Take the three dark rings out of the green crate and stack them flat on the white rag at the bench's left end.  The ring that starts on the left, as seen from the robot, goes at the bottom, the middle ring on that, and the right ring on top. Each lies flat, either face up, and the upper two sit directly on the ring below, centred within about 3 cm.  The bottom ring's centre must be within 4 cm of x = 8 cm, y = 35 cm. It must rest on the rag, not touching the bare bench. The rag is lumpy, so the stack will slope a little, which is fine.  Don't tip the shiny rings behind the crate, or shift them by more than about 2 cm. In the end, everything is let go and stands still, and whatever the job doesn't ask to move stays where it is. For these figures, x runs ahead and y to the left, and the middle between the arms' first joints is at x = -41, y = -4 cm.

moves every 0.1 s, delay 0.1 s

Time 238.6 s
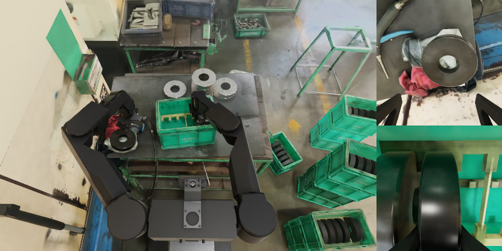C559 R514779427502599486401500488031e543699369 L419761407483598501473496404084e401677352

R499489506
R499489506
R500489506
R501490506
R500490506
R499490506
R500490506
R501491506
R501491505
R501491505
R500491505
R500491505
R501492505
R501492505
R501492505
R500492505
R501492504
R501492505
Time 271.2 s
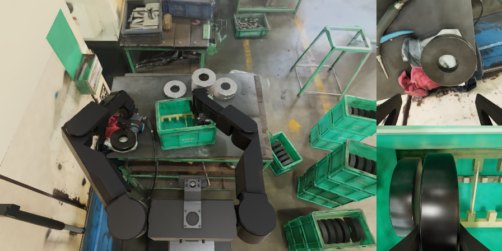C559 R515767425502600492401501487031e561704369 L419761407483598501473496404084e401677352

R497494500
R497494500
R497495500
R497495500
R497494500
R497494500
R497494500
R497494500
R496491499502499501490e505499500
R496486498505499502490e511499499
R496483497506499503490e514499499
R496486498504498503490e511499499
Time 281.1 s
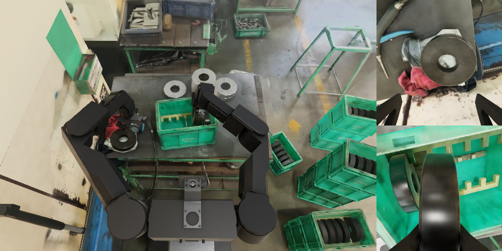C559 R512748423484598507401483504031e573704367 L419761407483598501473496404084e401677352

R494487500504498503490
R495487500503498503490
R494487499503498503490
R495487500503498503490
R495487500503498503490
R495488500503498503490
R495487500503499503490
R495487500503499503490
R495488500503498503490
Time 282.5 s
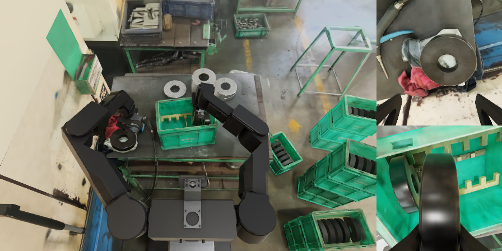C559 R513748423483598508402482510031e573704367 L419761407483598501473496404084e401677352

R492476497505502506490e505500499
R492483498504498504490
R493486500504498503490
R494486501505498503490
R493486500504498503490
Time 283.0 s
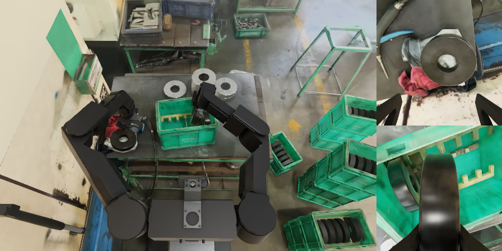C559 R512745422481598510404479517031e574704367 L419761407483598501473496404084e401677352

R493486500504498503490
R493486500504498503490
R493486500504498503490
R493487500504498503490
R493486500504498503490
R493486500504498503490
R493486500504498503490
R493486500504498503490
R493486500504497503490
R493482498505500505490e504500499
R492475494505506508490e506500499
R492472492505506509490e507500498
R491476493505501507490e506500499
R492482497505498504490
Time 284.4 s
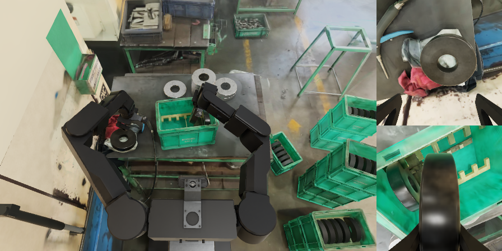C559 R512742421477596514407475526031e575704367 L419761407483598501473496404084e401677352

R494485499504497503490
R495485500504498503490
R495486500504498503490
R495485500504498503490
R495485500504498503490
R495486500504498503490
R495485500504498503490
R495485500504498503490
R495485500504498503490
R495486500504498503490
R495486500504498503490
R495485500504498503490
R495482496504500505490e504500499
R495475490505504508490e508500498
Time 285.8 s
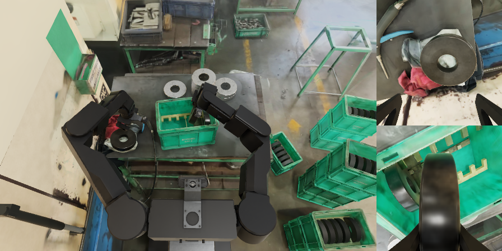C559 R512741420477596514407474527031e575704367 L419761407483598501473496404084e401677352

R493472488505503509490e509501498
R492476491505499506490e506501498
R492482496505497504490
R494485499505498503490
R494486500505498503490
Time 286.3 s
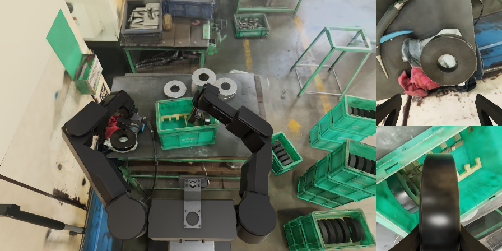C559 R512737417473595516410469532031e577704366 L419761407483598501473496404084e401677352

R494486500505498503490
R494486500505498503490
R494486499505498503490
R495486499505498503490
R494486499505497503490
R494486499504497503490
R494486499504498503490
R494486500504498503490
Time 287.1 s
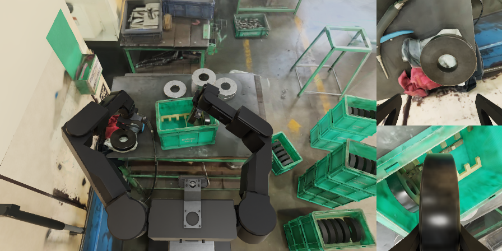C559 R512737417473595517410469532031e577704366 L419761407483598501473496404084e401677352

R494486500505498503490
R495486500505498503490
R495483496505498505490e505501499
R495476489505496507490e511501497
R495473486505495508490e513501496
R496476491506496506490e509501497
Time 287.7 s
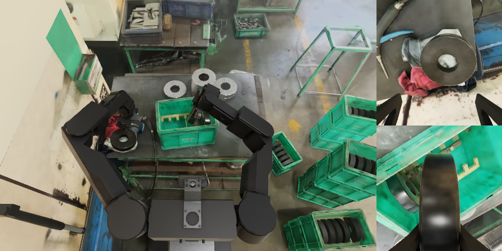C559 R512736415471594517411467531031e578704366 L419761407483598501473496404084e401677352

R495482496505497504490
R497485499505498503490
R497485500505499503490
R497485500505499503490
R497485500505498503490
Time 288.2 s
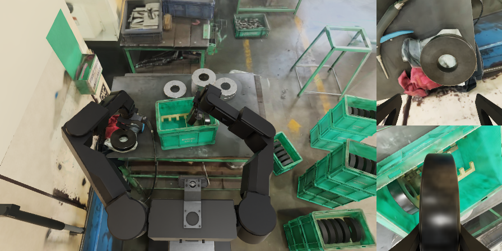C559 R511734413469594517411465530031e580704365 L419761407483598501473496404084e401677352

R496486500505498503490
R497485500505498503490
R497485500505498503490
R497485500505498503490
R497485500505499503490
R497485500505499503490
R496485500505498503490
R496485500505498503490
R497482496505496505490e507501498
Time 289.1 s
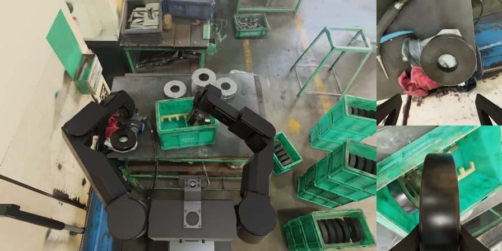C559 R511734413469594517411465530031e580704365 L419761407483598501473496404084e401677352

R497475487506493508490e515502495
R498471483505493509490e518502494
R497475489506495507490e512502496
R496482496505497505490
R497486499504498504490
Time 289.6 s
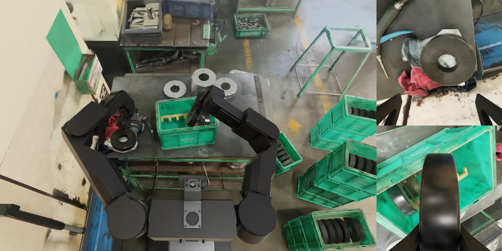C559 R511730409464592516412460525031e584704364 L419761407483598501473496404084e401677352

R498486499504498504490
R498486499504498504490
R498486499504499504490
R498486499504499504490
R498486499504498504490
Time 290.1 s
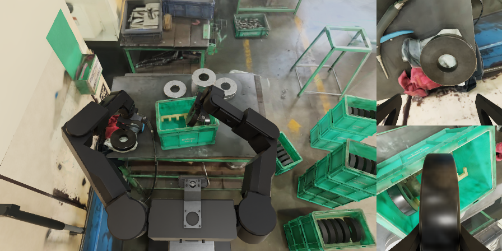C559 R511730409463592516412460525031e584704364 L419761407483598501473496404084e401677352

R498485499504498504490
R498486499504498504490
R498486499504499504490
R498486499504499504490
R498486499504498504490
R497486499504498504490
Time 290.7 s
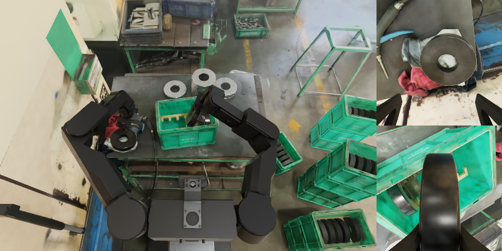C559 R511730409463592516412460525031e584704364 L419761407483598501473496404084e401677352

R498483493504496506490e508502497
R499478483504490509490e518502493
R500474478505488509490e521502491
R499477486506493507490e513502494
R497482496506497505490
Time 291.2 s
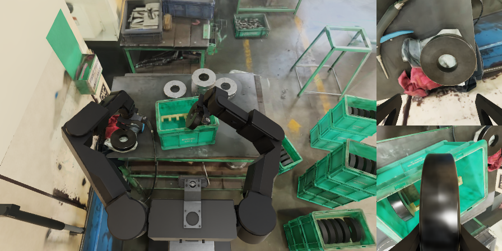C559 R512728404457590512412456517031e588704362 L419761407483598501473496404084e401677352

R498486500504498504490
R498485500504498504490
R498486500504499504490
R499486500504499504490
R498486500504499504490
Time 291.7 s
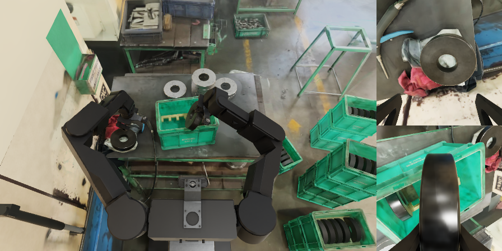C559 R511728403457589512412455515031e589704362 L419761407483598501473496404084e401677352

R498486500504499504490
R498486500504499504490
R498486500504499504490
R498486500504499504490
R498486500504499504490
R498486500504499504490
R498486500504499504490
R498486494504496504490e505503498
R497487481504492505490e510503495
R497488476504490505490e512503494
R497488482504492504490e508504496
R495489493504496503490
R497490501504499503490
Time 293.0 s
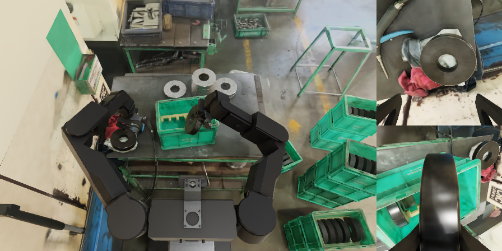C559 R511727397455589508411454508031e592704361 L419761407483598501473496404084e401677352

R499490502504500503490
R499490502504500504490
R498490501504500504490
R498490501504499504490
R498490500503499504490
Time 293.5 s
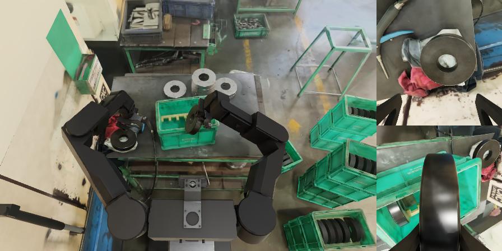C559 R511727397455589509411454508031e592704361 L419761407483598501473496404084e401677352

R498490500503499504490
R498490500503499504490
R498490501504499504490
R497490500504499504490
R497490500503499504490
R498490500503499504490
R497492491503496504490e504504498
R495494473503489504490e510505495
R496495464502486503490e512505494
R497496474502490503490e508505496
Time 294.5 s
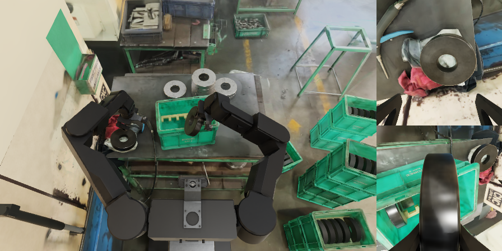C559 R511727393454588506412453503031e593703360 L419761407483598501473496404084e401677352

R496496490503496503490
R499494503504501503490
R500494505503501503490
R499494502502500503490
R500494503502500503490
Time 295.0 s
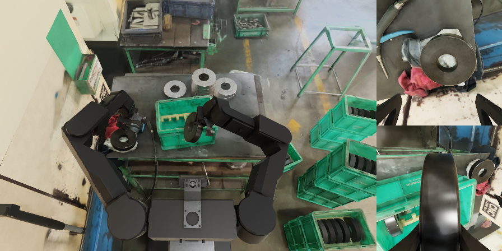C559 R510727387454589503411454497031e595703359 L419761407483598501473496404084e401677352

R499493503502500504490
R499493503502500504490
R500493503502500504490
R500493503502500504490
R500493503502501504490
R500493503502501504490
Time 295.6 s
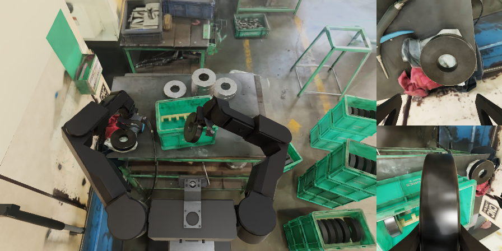C559 R510728387454589502411454496031e594703359 L419761407483598501473496404084e401677352

R500493503502500504490
R500493503502500504490
R500493503502501504490
R500493503502501504490
R499493503502500504490
